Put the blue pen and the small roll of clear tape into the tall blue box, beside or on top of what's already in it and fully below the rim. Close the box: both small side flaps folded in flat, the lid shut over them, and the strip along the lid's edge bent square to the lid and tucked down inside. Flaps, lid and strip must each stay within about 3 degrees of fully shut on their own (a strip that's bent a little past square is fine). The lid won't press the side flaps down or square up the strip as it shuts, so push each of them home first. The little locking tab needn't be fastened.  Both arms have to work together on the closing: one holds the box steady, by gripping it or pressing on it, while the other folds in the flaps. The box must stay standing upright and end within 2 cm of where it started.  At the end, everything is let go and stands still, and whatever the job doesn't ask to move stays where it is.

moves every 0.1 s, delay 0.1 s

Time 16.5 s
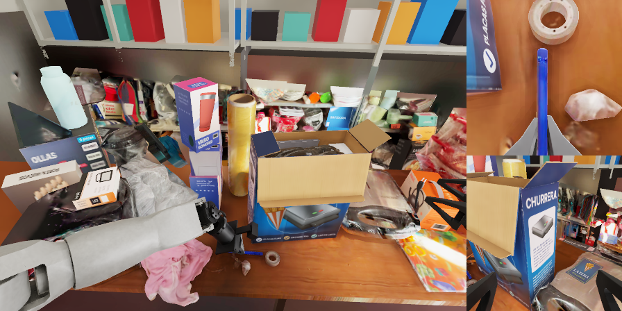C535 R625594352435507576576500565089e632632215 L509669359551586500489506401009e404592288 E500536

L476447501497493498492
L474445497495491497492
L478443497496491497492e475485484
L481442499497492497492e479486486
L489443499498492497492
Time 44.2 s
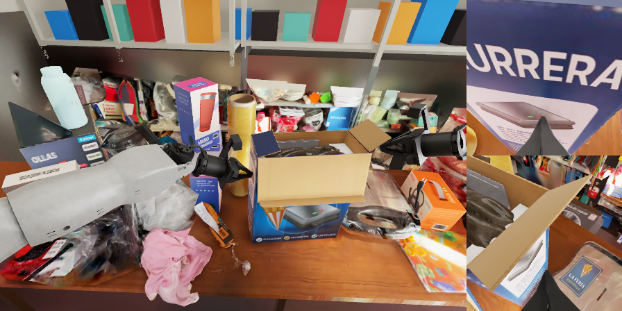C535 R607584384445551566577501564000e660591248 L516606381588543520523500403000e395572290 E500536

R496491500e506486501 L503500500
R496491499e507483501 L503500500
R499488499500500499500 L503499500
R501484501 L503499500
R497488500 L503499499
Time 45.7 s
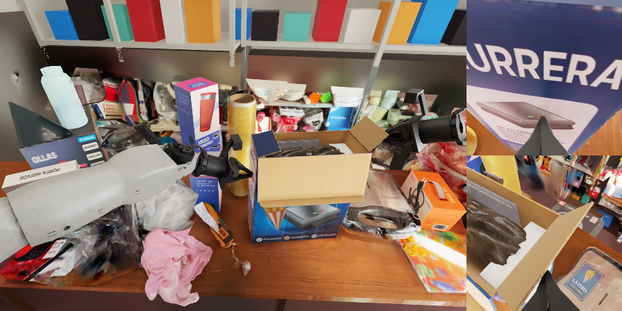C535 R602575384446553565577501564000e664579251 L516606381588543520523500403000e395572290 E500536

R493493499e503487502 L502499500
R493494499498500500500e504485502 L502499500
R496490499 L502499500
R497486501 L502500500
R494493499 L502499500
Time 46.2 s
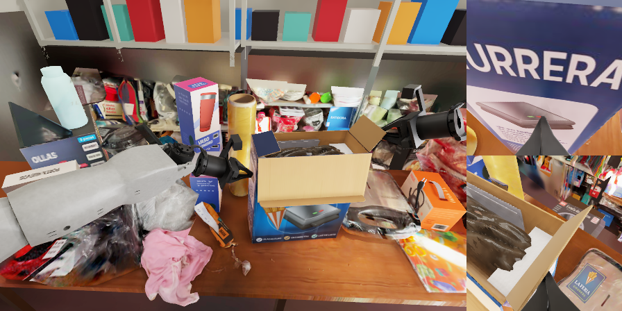C535 R599573384446554565577501563000e664576252 L516606381588543520523500403000e395572290 E500536

R491498498e502490502 L502499500
R490500498e503488502 L502499500
R491495499 L502499500
R495486501501500499500 L502499501
R493491499
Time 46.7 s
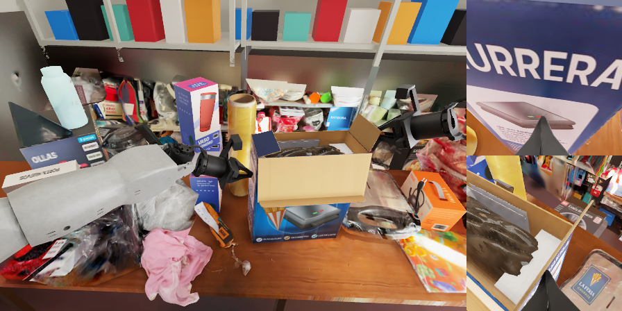C535 R596573384446555564577501563000e665574253 L516606381588543520523500403000e395572290 E500536

R491496499e501490503 L502499500
R490498499e502489502 L502499500
R491497499 L502499500
R494491500501500500500 L502499500
R493497499499500499500 L502499500
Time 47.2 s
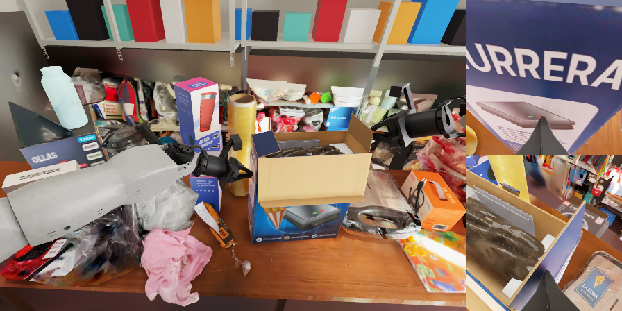C535 R592572384447556564577501563000e665571254 L517606381588543521523500403000e395572290 E500536

R491501499e500491503 L502499500
R490501499e501489503 L502499500
R491497499500500499500
R494493500
R492498499499500500500
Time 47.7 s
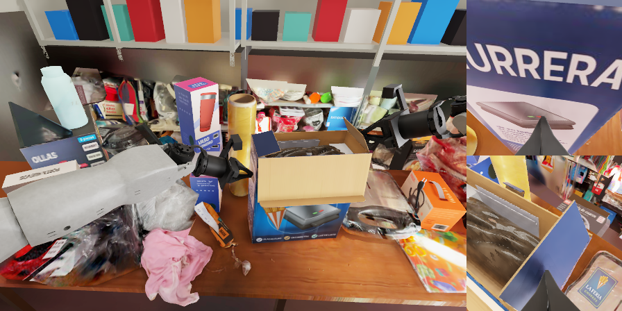C535 R589573384448557564578500563000e665569256 L517606381588543521523500403000e395572290 E500536

R491501498
R491503499e501490503
R490505499499499499500e501488503
R493501499
R496494500
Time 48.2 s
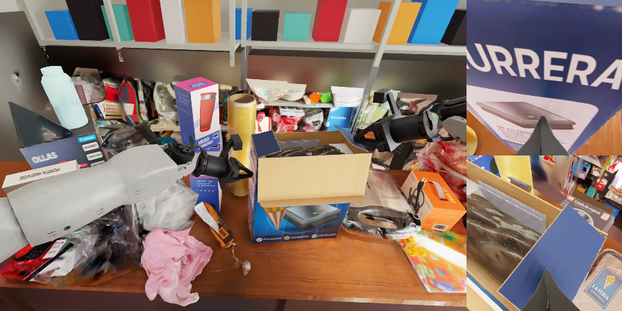C535 R585577383448559562577501563000e664568257 L517606381588543521523500403000e395572290 E500536

R496499500500500500500
R494504499
R493505499e500491502
R492505498498500500500e501490502
R493502498
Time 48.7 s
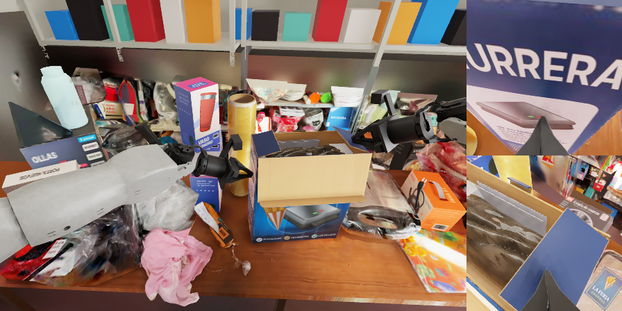C535 R583579383449560562578501563000e664567257 L517606381588543521523500403000e395572290 E500536

R496495501
R496501500
R497504499
R497507499e502493499
R498508499e502492499
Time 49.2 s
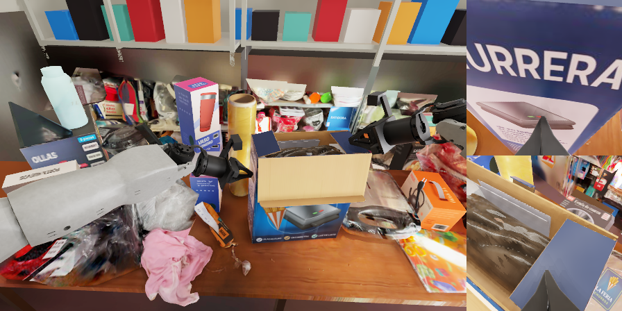C535 R582580383449559562578501563000e664566258 L517606381588543521523500403000e395572290 E500536

R500500500
R500500500
R499501499
hold
R489485498
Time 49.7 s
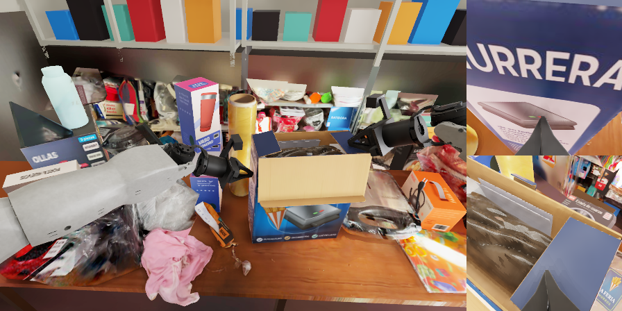C535 R582580383449559562578501563000e664565258 L517606381588543521523500403000e396572290 E500536

R480469496
R467469496
R458479497502498501500
R456494496e489495520
R468504495498498500500e493492513
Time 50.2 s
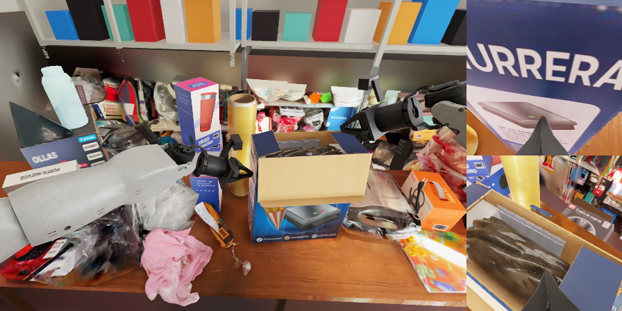C535 R572570382450559564579500562000e661564263 L517606381588543521523500403000e396572290 E500536

R471495496
R467483499
R460490497
R466499495499497501500e491491515
R467502494499497500500e491489515
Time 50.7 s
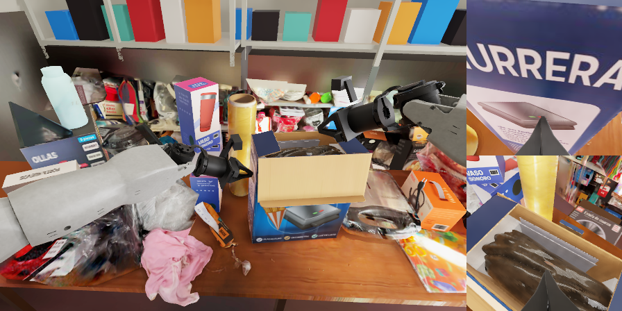C535 R556570381449559563578501562000e657564271 L517606381588543521523500403000e395572290 E500536

R469495497
R463485499
R467493496
R466503494e489490515
R466508496e487489516
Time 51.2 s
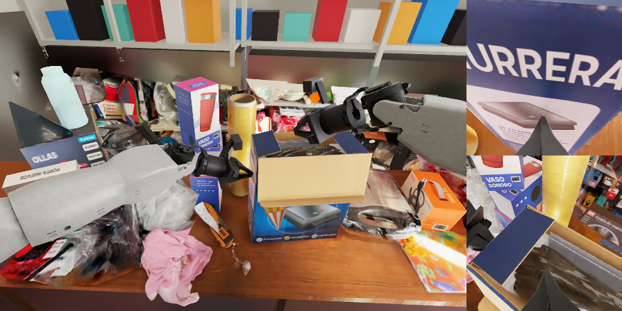C535 R541570379449559562577500563000e651562279 L517606381588543521523500403000e395572290 E500536

R474501498
R476498499
R483512499
R491517499e499495502
R496518498e502491500
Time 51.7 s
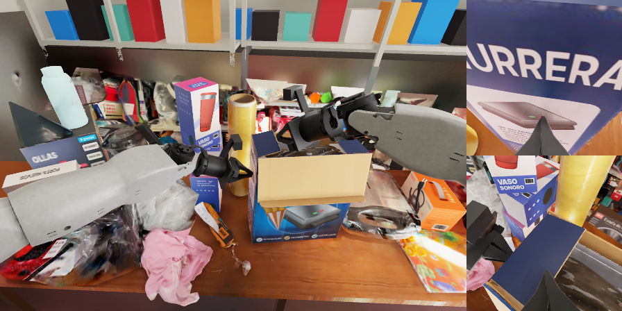C535 R532575379449559562577501563000e647561284 L517606381588543521523500403000e395572290 E500536

R500506499
R499498500
R499505499
R500508499
R500509499e502493499
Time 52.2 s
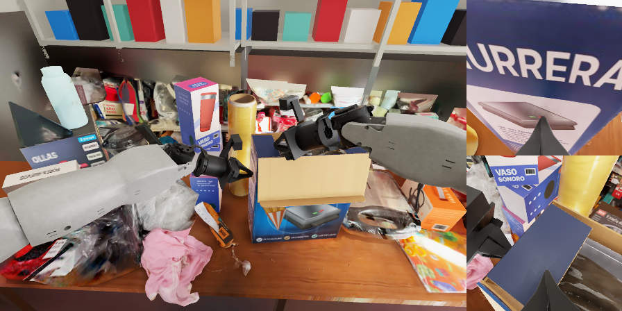C535 R531579379449559562577500564000e647560284 L517606381588543521523500403000e395572290 E500536

R500508500e502491499
R502486492500500500500 L501499499
R504467485
R508471474503500503500 L502499499
R510478470507501505500 L501499499
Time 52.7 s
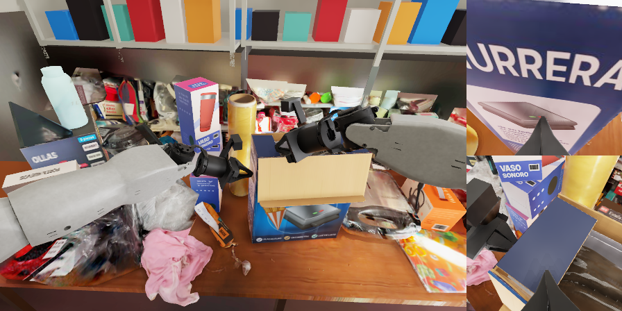C535 R531576375448558562577502564000e650557282 L517606381588543521523500403000e395572290 E500536

R513496464506502505500
R510509475
R509511478503502503500 L501499499
R511512476507503505500
R512517466507502506500 L502499499
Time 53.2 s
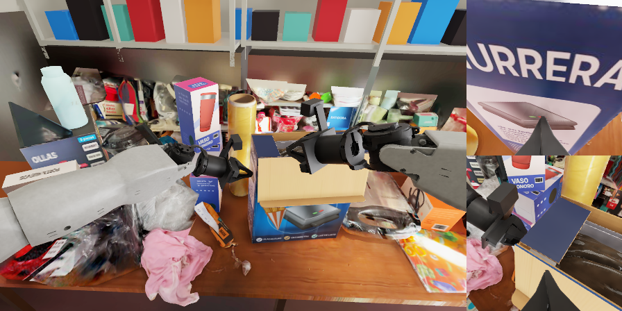C535 R535572362446547570579501561000e658558271 L516606381588543521523500403000e395572290 E500536

R512519478502502503500 L501499499
R511521485503502502500 L501499499
R510523488506502503500 L502499499
R510531482506501505500 L502499499
R510530486
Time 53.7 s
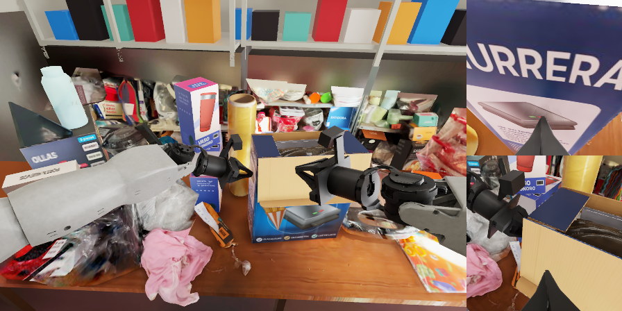C535 R540581352445534576581500559000e664563259 L517606381588543521523500403000e395572290 E500536

R508527492501502502500e504514485 L502499499
R507524497505503503500e502516488 L502499499
R508536495505503504500 L501499499
R506542491 L502499499
R507533497501501502500 L502499499
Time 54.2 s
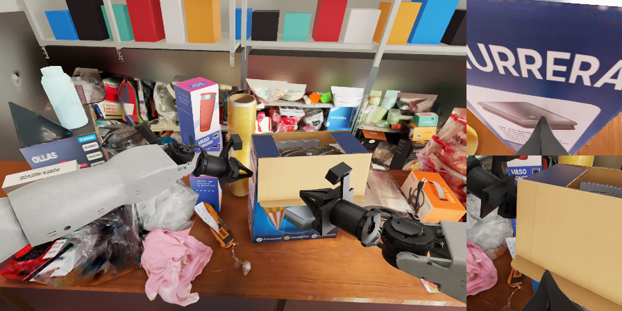C535 R543597348446528579583501556000e666569252 L517606381588543521523500403000e395572290 E500536

R507523503507502504500
R508535502505502503500 L502499499
R504536497 L501499499
R502528505500500501500
R501522513503500502500e493515503 L502499499
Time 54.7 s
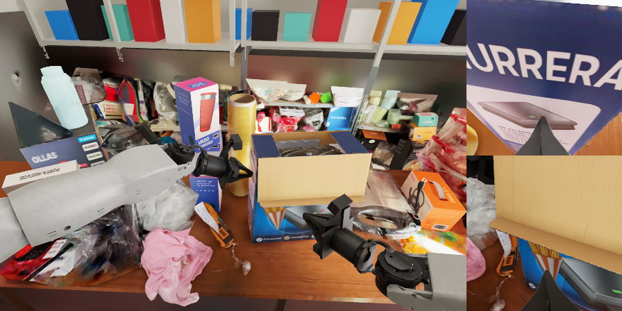C535 R548612348448522583585501553000e666575249 L517606381588543521523500403000e395572290 E500536

R502526514e492517504 L502499499
R500526505 L501499499
R498514508
R496501514 L502499499
R496496518 L502499499
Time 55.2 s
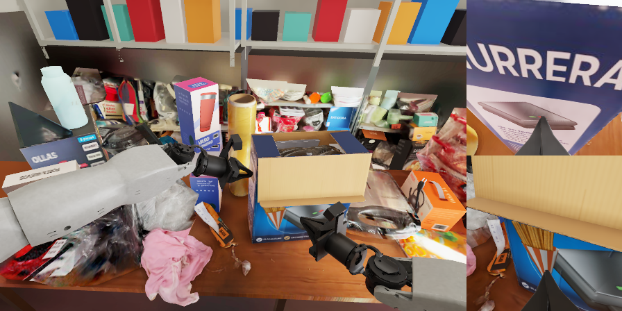C535 R549621354448519583585501553000e664580250 L517606381588543521523500403000e395572290 E500536

R497498515
R496499510 L501499499
R497499508 L501499499
R497499508 L501499499
R498499508
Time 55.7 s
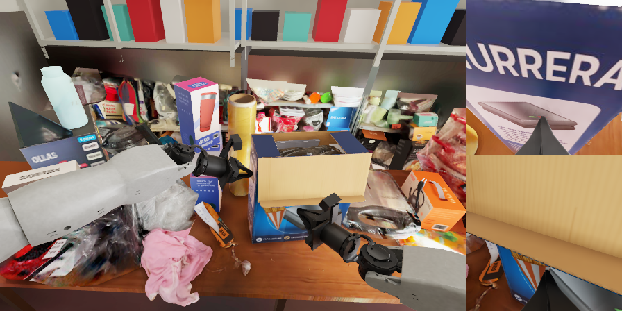C535 R548621360448518583585501553000e661581254 L517606381588543521523500403000e395572290 E500536

R497500508 L502499499
R497499506 L502499499
R497498504 L501499499
R498498501
R498498500
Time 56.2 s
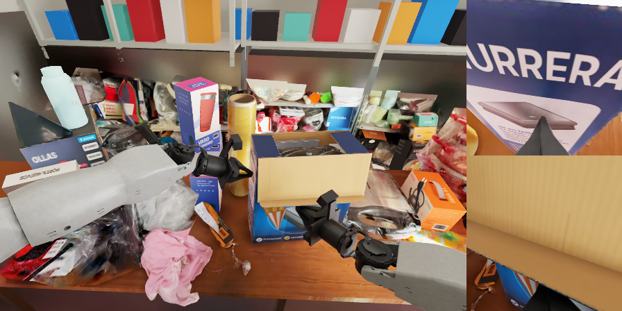C535 R548621363448518583585501553000e660582256 L517606381588543521523500403000e395572290 E500536

R498499500
R498499500 L502499499
R498499500 L502499499
L502499499
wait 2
L502499499
L502499499
L502499499
L502499499
L502499499
L502499499
L502499499
hold
L501499499
L502499499
L502499499
L502499499
hold
L502499499
hold
L502499499
R500495500 L502499499
R500492500 L502499499
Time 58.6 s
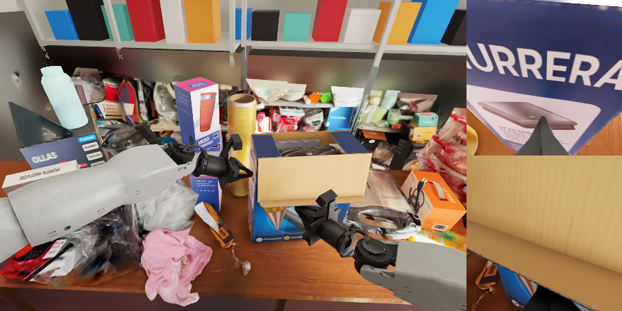C535 R547621363447519583585501553000e660582256 L517606381588543521523500403000e395572290 E500536

R501490501 L502499499
R501490500 L502499499
R501491500 L502499499
R502491500
R502490500 L502499499
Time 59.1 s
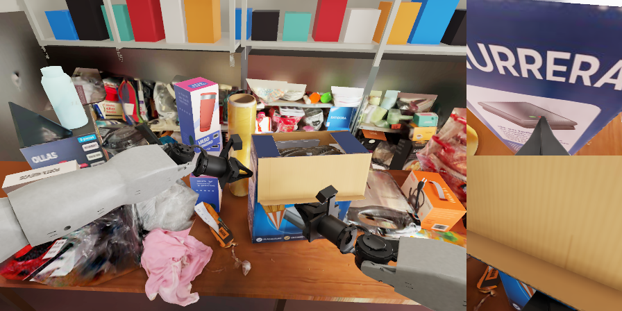C535 R547618364447519583584501554000e660581256 L517606381588543521523500403000e395572290 E500536

R502490500 L502499499
R501489501 L501499499
R501487502 L501499499
R501484502 L502499499
R501482502 L502499499
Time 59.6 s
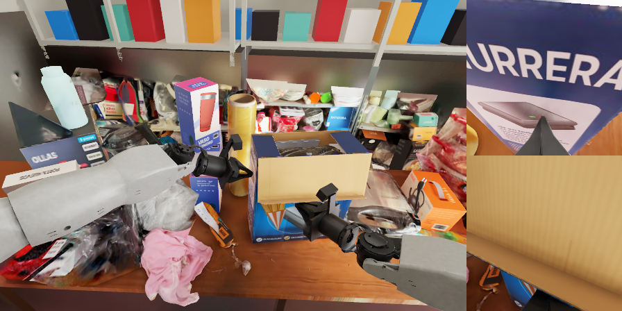C535 R547617363447522582584502554000e661580256 L516606381588543521523500403000e395572290 E500536

R500500500500500500500
R500500500 L502499499
L502499498
R501497500 L501499499
R501498500 L501499499
R501496501506500503500 L502499499
R500494503512500507500 L502499499
R501492504515501509500 L502499499
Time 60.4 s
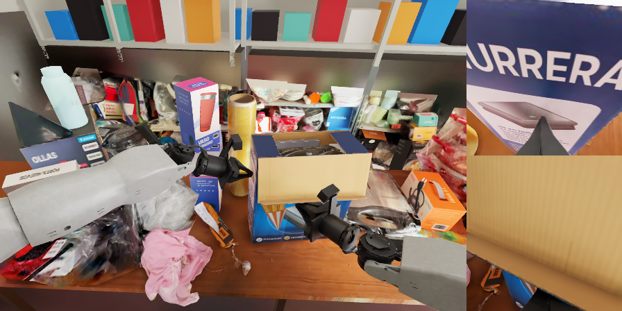C535 R547616362446516583584502554000e661581255 L516606381588543521523500403000e395572290 E500536

R501495504514501509500 L502499499
R501495504514501509500 L502499499
R501494505514501509500 L502499499
R501493505514501509500 L502499499
R501492505514501509500 L501499499
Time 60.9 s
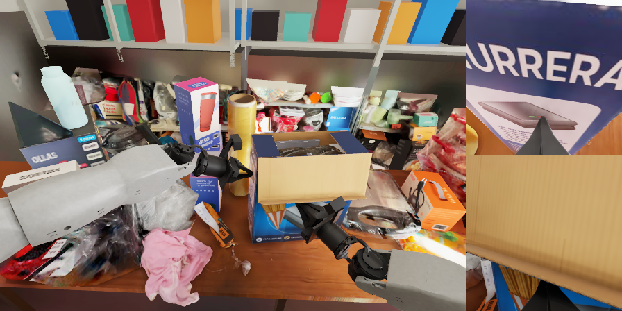C535 R547615364446487583584501554000e658587256 L516606382588543521523500403000e395572290 E500536

R502492505515501509500 L501499499
R502491506515501510500e485523501 L501499499
R503487494509501507500e495516491 L501499499
R503484480504501504500 L501499499
R503476470 L502499498
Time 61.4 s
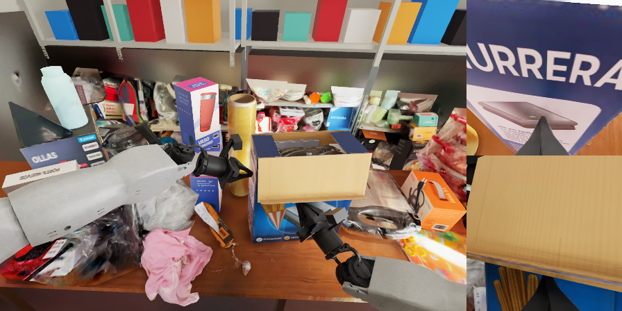C535 R547614364450466580585500553000e654595255 L517606382588543521524500403000e396572290 E500536

R505471470 L501499499
R504466473501500500500e516487479 L501499499
R504462477499500499500e516485479 L501499498
R504471484 L502499497
R504476487496501498500 L502499498
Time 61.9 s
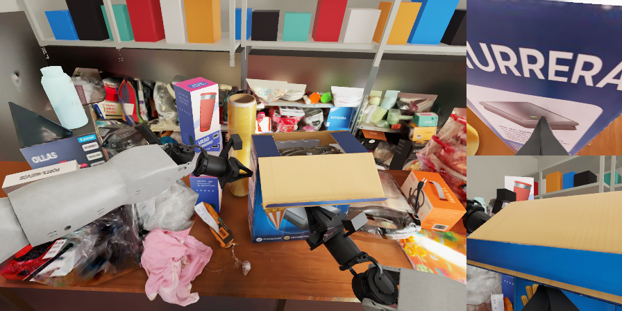C535 R547600350449465579584500554000e661590247 L516606382587543522524500403000e396572290 E500536

R504473490493501496500 L501499498
R501469488494500496500 L502499498
R504462493495500495500 L502499498
R503463495493500494500 L502499498
R504465496494500495500 L502499498
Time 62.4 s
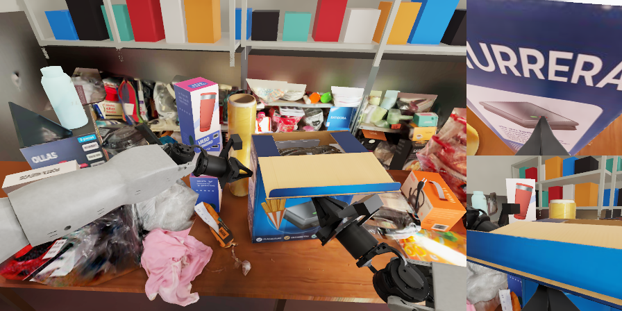C535 R548588346448479583585501553000e666581243 L516606382587543522524500403000e396572290 E500536

R505462500493500495500 L502499498
R504464503491500494500 L502499498
R504465505493500494500 L501499498
R504464510493500494500 L502499498
R504468515491500493500e499490509 L502498498
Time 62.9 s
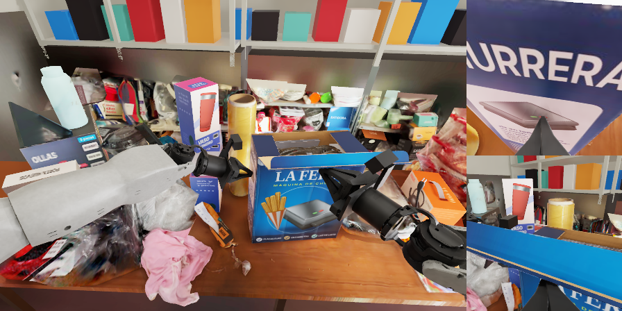C535 R550572347446497584584501554000e669571242 L516606382587543522524500403000e396572290 E500536

R504469516493501494500e497493511 L502499498
R503472521493501495500 L501499498
R499484525488500493500 L502498498
R500478526492500495500 L502499498
R500476529494500495500 L502499498
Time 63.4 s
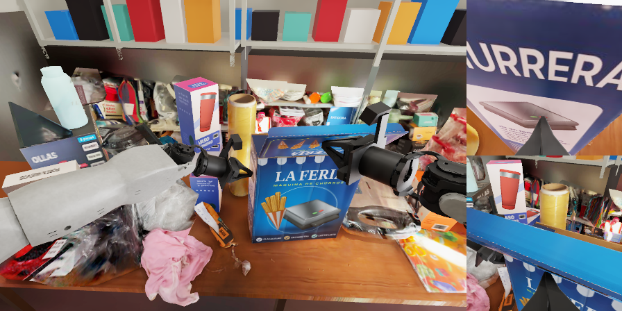C535 R552561357448519583585500553000e668567250 L516606382587543522524500403000e396572290 E500536

R501486532491500494500 L502499498
R500490531491500495500 L501499498
R499493531492499495500 L502499498
R499499534490499494500 L502499498
R500500533491501495500e481500530 L502499498
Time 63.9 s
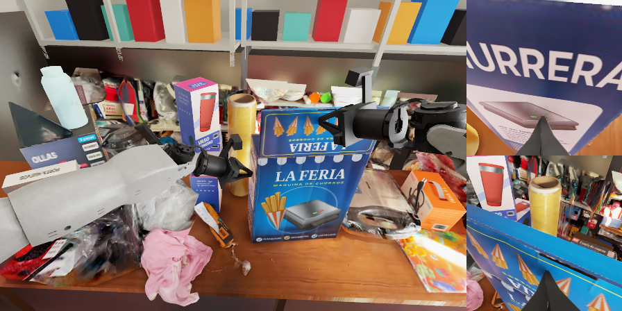C535 R553556372450536579584500554000e661566263 L516606382587543522524500403000e396572290 E500536

R498507530491500495500e481499528 L501499498
R499515530490500494500 L502499498
R499516527491500494500 L502499498
R499514524494500496500 L502499498
R500519522495499496500e491488514 L501499498
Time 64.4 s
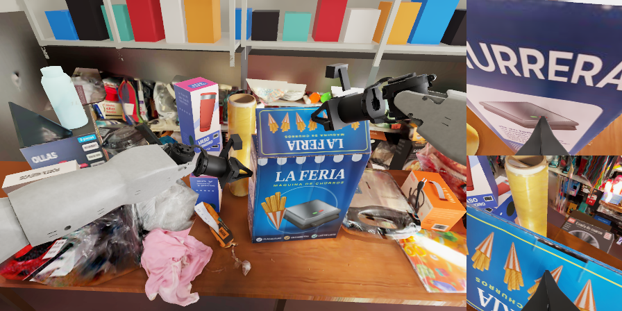C535 R554562387455553572585500553000e653565275 L516606382587543522524500403000e396572290 E500536

R502524520496500497500e495487509 L502499498
R504520519 L502499498
R504511515 L502499498
R504519510 L502498498
R502519504e502494499 L502499498
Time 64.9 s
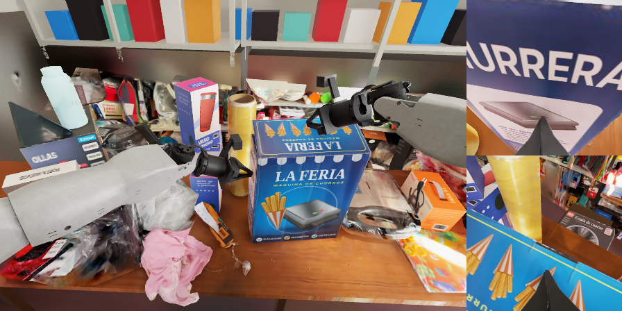C535 R555571395456557570585500553000e651563279 L516606382587543522524500403000e396572290 E500536

R501517501e503491499 L502498498
R501507499 L501499498
R502499500 L502499497
R502506500 L502499497
R501508500 L502499498
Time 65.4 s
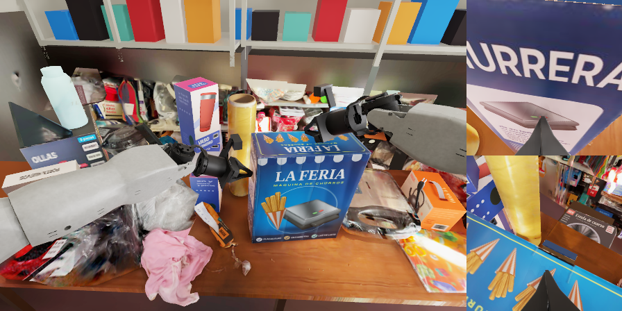C535 R555577396456557569585500553000e651562279 L516606382587543522524500403000e395572290 E500536

R505493495e506489495 L488496493
R509477491502500501500e511483491 L474493488500499501500
R512464491503500502500 L467492486
R511472496503501501500 L471494495
R508485493 L476494499500498501500
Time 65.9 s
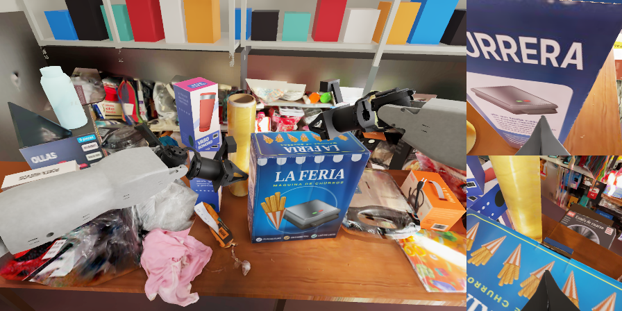C535 R557571393455555570584500554000e654558276 L511605377587544521524500403000e391571286 E500536

R508492490501500500500 L480494496
R508492489 L483493494499499501500
R511491492501501501500e510488489 L483494497
R508492494e508488491 L483494499
R507488496 L485493499
